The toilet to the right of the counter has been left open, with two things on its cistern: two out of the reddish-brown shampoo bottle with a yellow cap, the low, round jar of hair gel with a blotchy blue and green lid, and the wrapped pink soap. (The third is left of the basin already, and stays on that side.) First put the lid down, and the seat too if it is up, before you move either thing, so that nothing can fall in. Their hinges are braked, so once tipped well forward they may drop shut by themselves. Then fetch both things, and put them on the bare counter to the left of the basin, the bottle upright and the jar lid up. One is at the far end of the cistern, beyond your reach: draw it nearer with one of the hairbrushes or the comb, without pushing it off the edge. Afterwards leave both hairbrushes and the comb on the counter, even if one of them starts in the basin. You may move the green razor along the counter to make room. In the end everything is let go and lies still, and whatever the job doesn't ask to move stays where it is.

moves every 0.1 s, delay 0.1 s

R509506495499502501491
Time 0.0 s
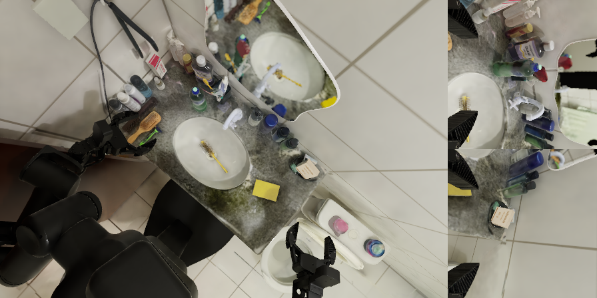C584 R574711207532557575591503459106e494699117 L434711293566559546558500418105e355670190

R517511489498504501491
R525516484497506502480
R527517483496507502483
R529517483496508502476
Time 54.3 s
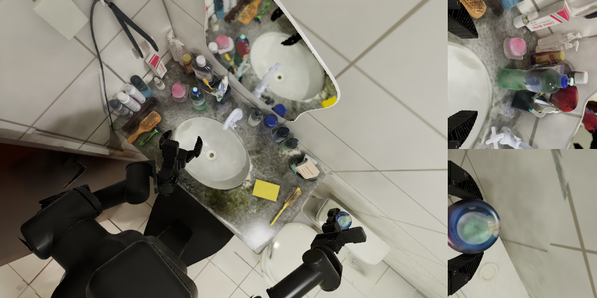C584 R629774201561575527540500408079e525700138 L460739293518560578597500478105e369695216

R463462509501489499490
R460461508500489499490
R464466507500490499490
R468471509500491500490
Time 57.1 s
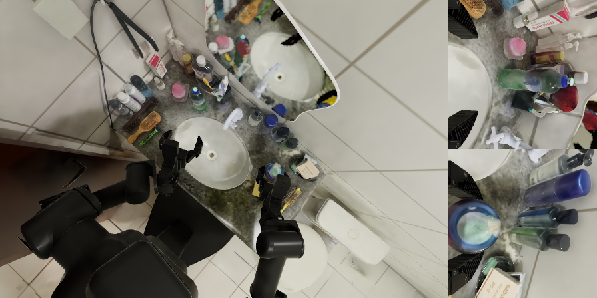C584 R549748256521574564595500470079e522701139 L460739293518560578597500478105e369695216

R482520523500494500490
R485519519500495500490
R489517514500496500490
R492510508
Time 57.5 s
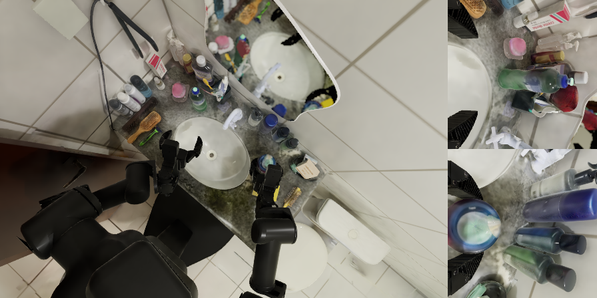C584 R543755264516574565597499477079e523701144 L460739293518560578597500478105e369695216

R494508507
R495509508500498501490
R494509508
R497507506
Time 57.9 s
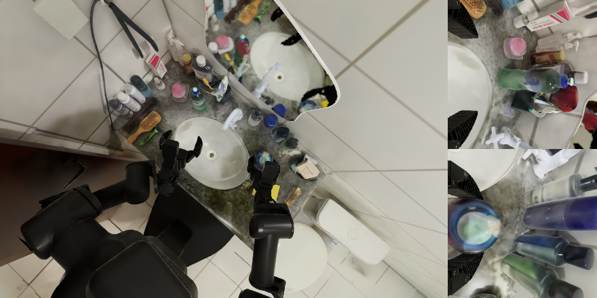C584 R541759267514574566598500479079e523701146 L460739293518560578597500478105e369695216

R496506505
R496505505500498500490
R496505504
R497505504
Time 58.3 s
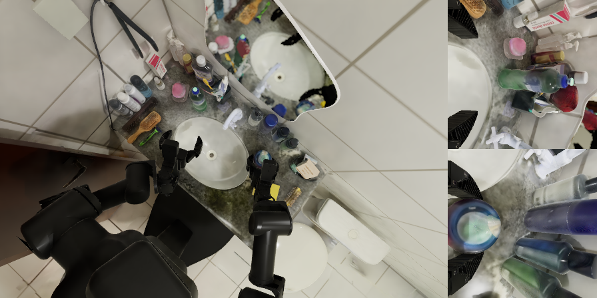C584 R540761269513574566598500480079e524701148 L460739293518560578597500478105e369695216

R497506504
R497503503
R498501502
R498501501
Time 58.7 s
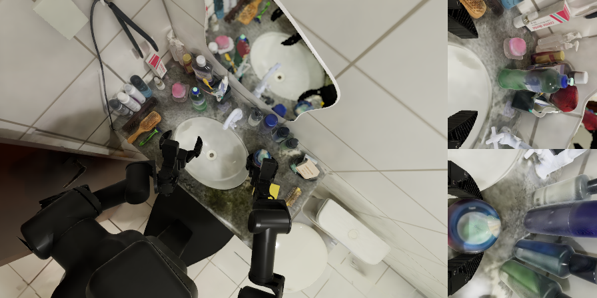C584 R540762270513574566598500481079e524701149 L460739293518560578597500478105e369695216

R498501501
R498501501
R498501501
R498501500
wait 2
R499501500500499500522 L509501494500504500500
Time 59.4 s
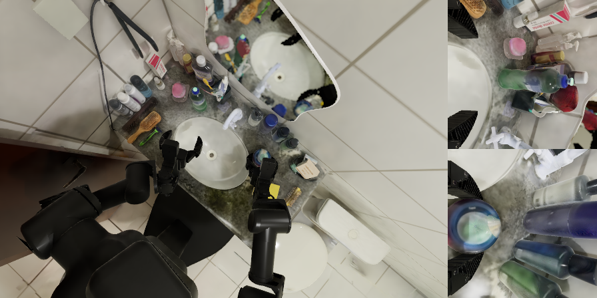C584 R539762270513574566598500481079e524701149 L460739293518560578597500478105e369695216

R499501500500499500522 L518502487500507500500
R501501499500500500520 L526503482500510500500
R502500499500500500511 L530503481500512500500
R501490494 L532503482499513500500
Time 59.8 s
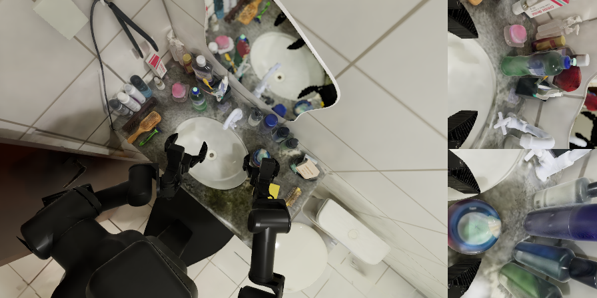C584 R539763270512574566598500482099e524701148 L468739287526560576595500468105e370695218

R499480490 L532502483499514500500
R500470486 L530502486500513500500
R501468483 L527502488500512501500e509505509
R503473485 L521502491500510501500
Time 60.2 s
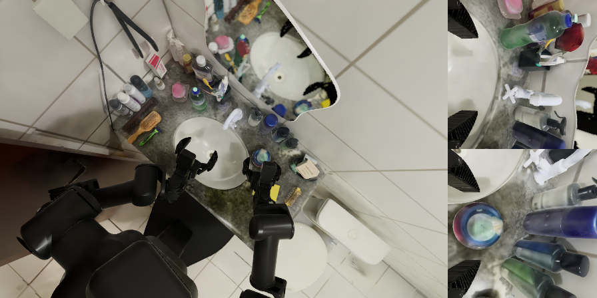C584 R538755265512575565598500482101e524701145 L480741281539561569587500450105e372697223

R508479483501502499500 L525501491500512500500
R513483478501503499500 L530503489500515501500
R519488474501503500500 L533502489499517501500
R522492474501503500500 L534502490499518501500
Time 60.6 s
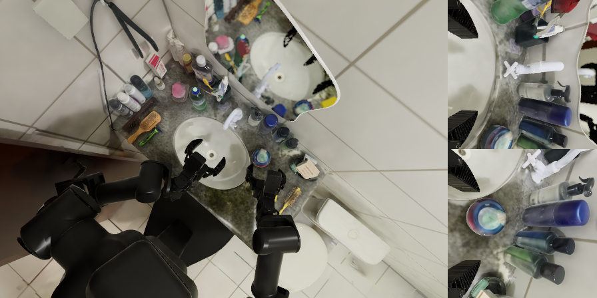C584 R542747258514574566598500480101e524700138 L491742276551562560576501435105e376699229

R523494474501503499500 L534502492500518501500
R521494475501503499500 L535502492500518501500
R521494475501503500500 L534502493500519501500
R522494475501503500500 L534501494500519501500e522501526
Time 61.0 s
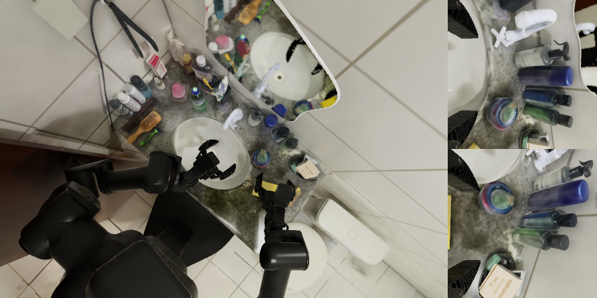C584 R550744248517573566597500476101e526697129 L505743272564564543556500417105e383700240

R523494474501503499500 L533502495500518502500e524500526
R522494474501503499500 L533501495500518501500
R513497484 L520500498500511500500
R511497486501501500505 L516501500501509501500
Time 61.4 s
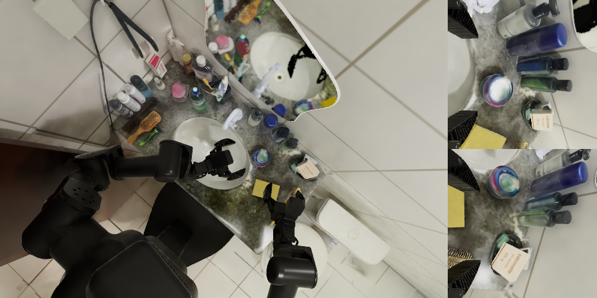C584 R559742238520572566596499472101e526693119 L517744269572565526533500406105e391700251

R511496486501501500505 L519503495499512502500
R515496484500502500500 L520501499500511501500
R507497491 L511500501501506500500
R507497493501501499500 L509501499500505500500
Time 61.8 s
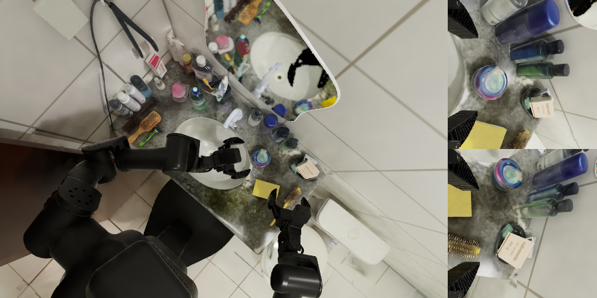C584 R563741233521572567595500470104e527690115 L524745268574566515520500402105e397698258

R506497493 L510502498500506501500
R507498492 L510500500500506501500
R506498494500501500500e496500496 L509500499500505500500
R504498495e495501498 L507500499500504500500
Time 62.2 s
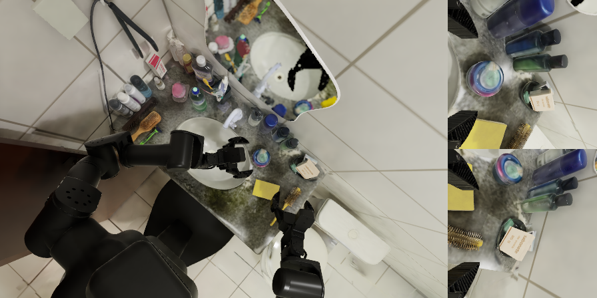C584 R566740230522571567595499469105e526689112 L527745267574566509512500401105e400697261

R502498496 L505501499500503501500
R503498496 L505501500500503501500
R503498496 L506501498500503500500
R504498497501501500500 L506500499500503500500
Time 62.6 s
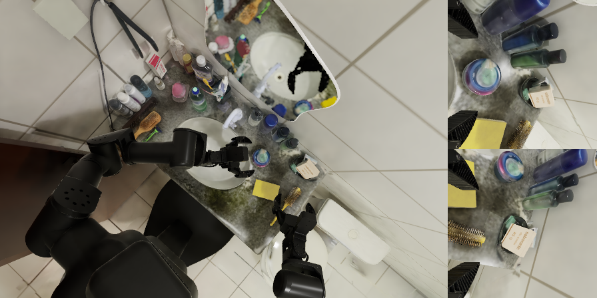C584 R567740229522571567595500468105e525689111 L530745267574567505508500400105e402696263

R502499498 L504500498
hold
hold
hold
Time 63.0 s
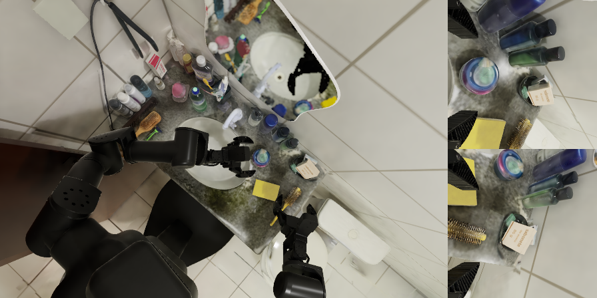C584 R568740228523571567595500468105e525689111 L531745267574567504505500400105e404695264

hold
L507512500
L514524500
L517531499
L518531499
L517529500
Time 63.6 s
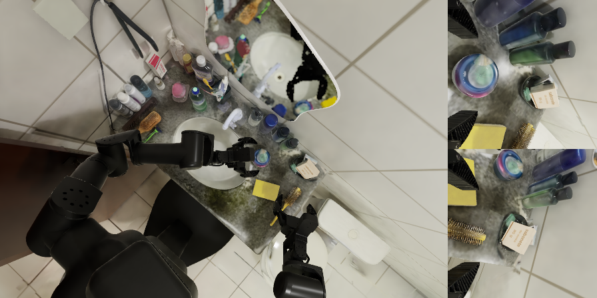C584 R568740228523571567595500468105e525689111 L536754267574567504505500400105e408697262

L515527500
L508516500500500500460
L503505500500500500460
L501500501500500500460
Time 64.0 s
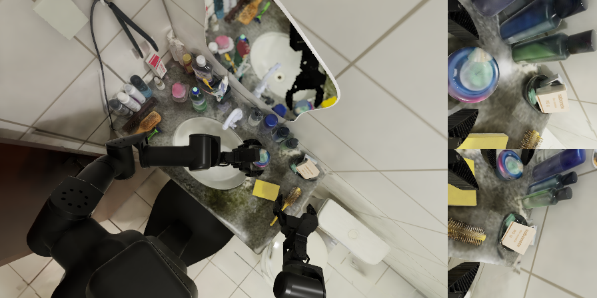C584 R568740228523571567595500468105e525689111 L541763267574567504505500400095e414698260

L501499500500500500460
L500500500500500500460
L500500500500500500460
L500500500500500500460
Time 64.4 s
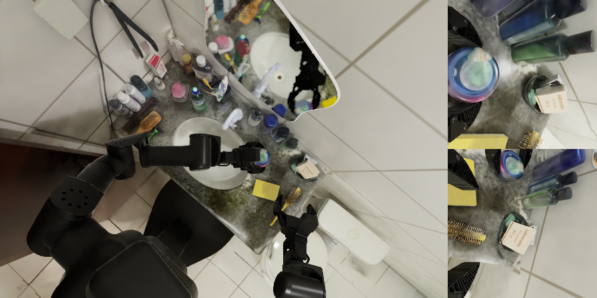C584 R568740228523571567595500468105e525689111 L541763267574567504505500400080e414698260

L493486499
L487473498
L483459498
L481453497
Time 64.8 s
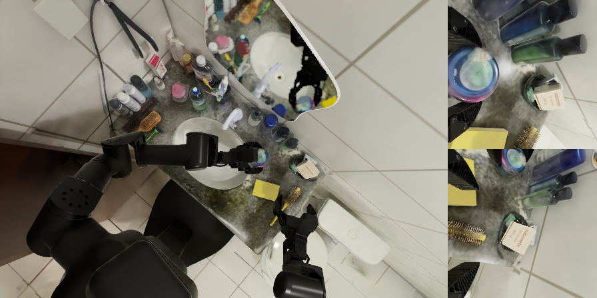C584 R568740228523571567595500468105e525689111 L537756266573568504505500400080e411697262

L489469498e488501498
L498488500e496503495
hold
hold
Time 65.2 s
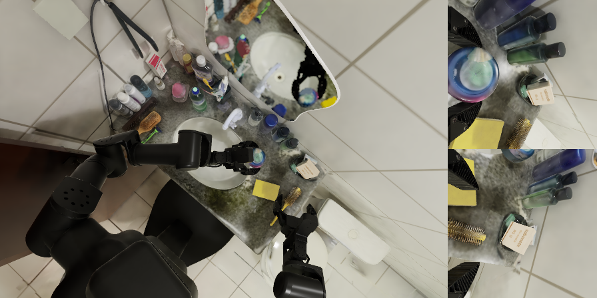C584 R568740228523571567595500468105e525689111 L533747266574567504505500400080e406697261

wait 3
L489498502500492499490
L477498504500484500490
L469501501499481501490
L470500501499481500490
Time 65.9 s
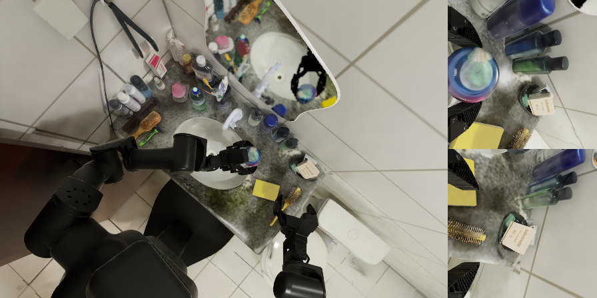C584 R568740228523571567595500468105e525689111 L528746268573567516520501402080e402700255

L469501501499481499490
L469501501499481500490
L468501503499481500490
L469500503499481500490
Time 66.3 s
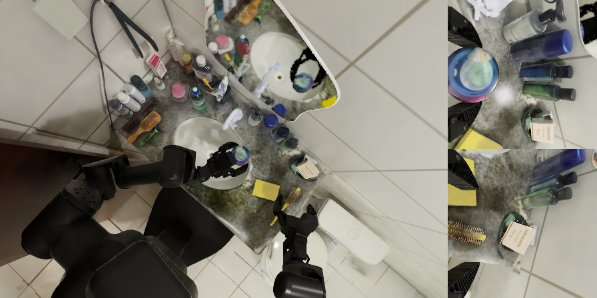C584 R568740228523571567595500468105e525689111 L515746270566567535547501411080e394703240

L467502505499481500490
L467501506499481500490
L464501509499481500490
L465501509499482500490
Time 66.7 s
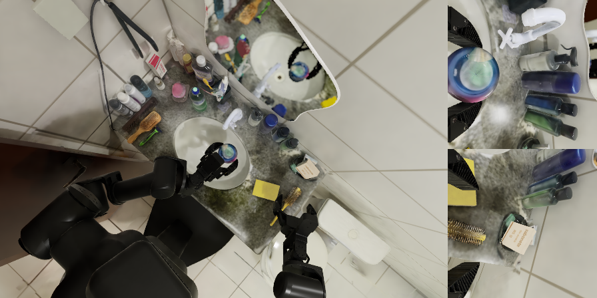C584 R568740228523571567595500468105e525689111 L502746273554567551569500428080e388704226

L465502511500483500490
L466502511500483500490
L466502513499484500490e487494491
L467502514499485500490e487494497
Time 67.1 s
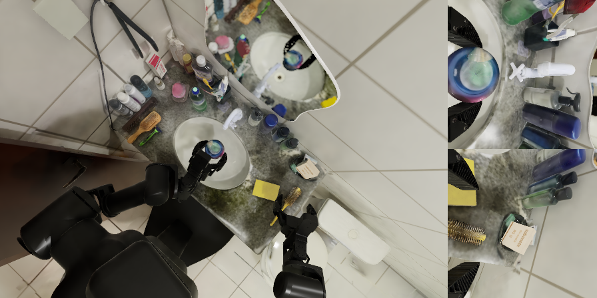C584 R568740228523571567595500468105e525689111 L489746277540567563585499447080e383702217

L467502518501487501490
L469503517500489501490
L469502519500490501490
L470501521500490500490
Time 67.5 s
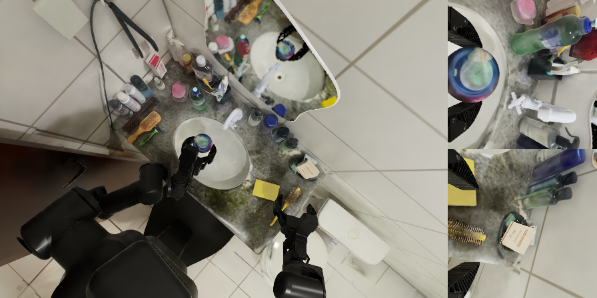C584 R568740228523571567595500468105e525689111 L476746284528567569593500463080e379700215

L470502521500491500490e487494507
L470503522500491500490e486494511
L470503524500492501490
L471504523500493501490
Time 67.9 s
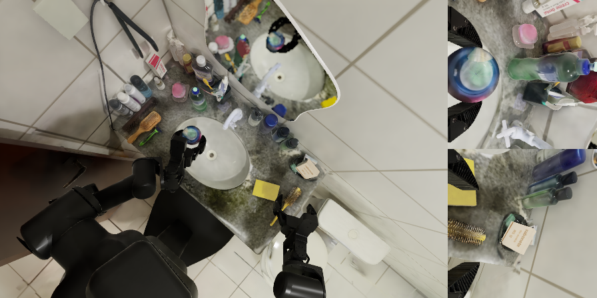C584 R568740228523571567595500468105e525689111 L464747293519567572597499475080e374698216

L472504525500493501490
L473505525500494501490
L475506528501495500490
L477508529500496500490
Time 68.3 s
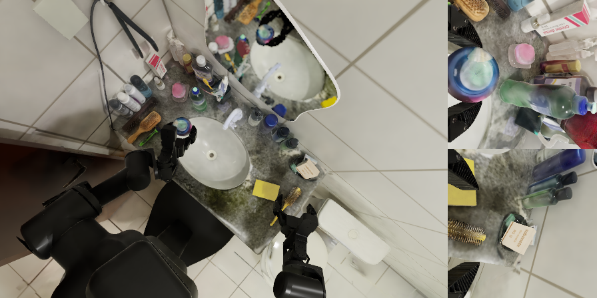C584 R568740228523571567595500468105e525689111 L454748303513567573599499484080e372697218

L482510530500499501490e494497517
L487510533e495498521
L492506521
L495507518500502500490
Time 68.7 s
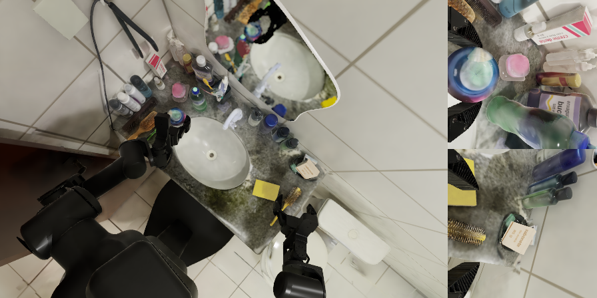C584 R568740228523571567595500468105e525689111 L448752314511567573599500485080e370696223

L498510519500503500490
L495509522501502501490
L498505512
L499506508
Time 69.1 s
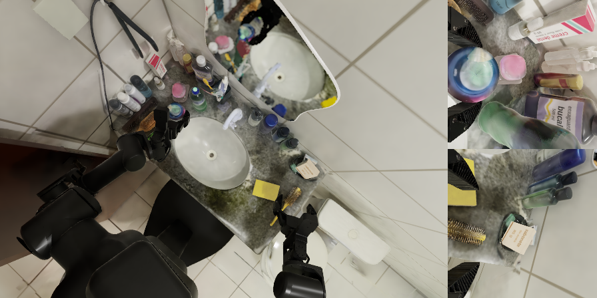C584 R568740228523571567595500468105e525689111 L447756320514567573598500482080e370696227

L500509506
L500510506
L501508504
L501506503
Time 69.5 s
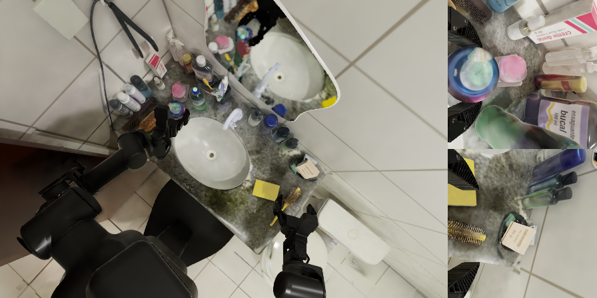C584 R568740228523571567595500468105e525689111 L446759322514567573598500482080e371696228

L501505503
L501505503
L501505503
L501505503
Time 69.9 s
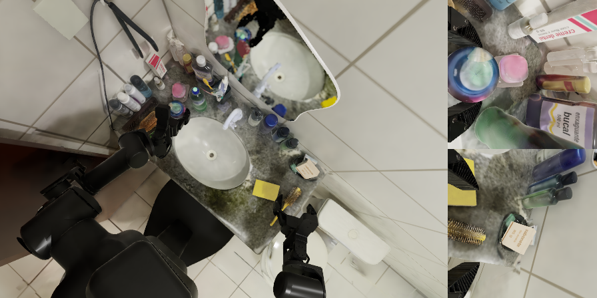C584 R568740228523571567595500468105e525689111 L447761323514567573598500482080e372697229

L501504503500501500490
L501501502
hold
hold
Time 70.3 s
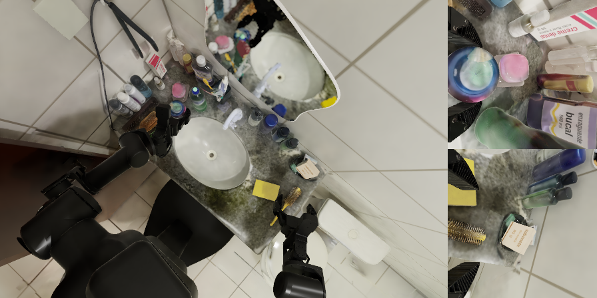C584 R568740228523571567595500468105e525689111 L447762324514567573598500481080e372697229

hold
L500500500500500500514
L500500500500500500514
L500500500500500500512
L500500500500500500506
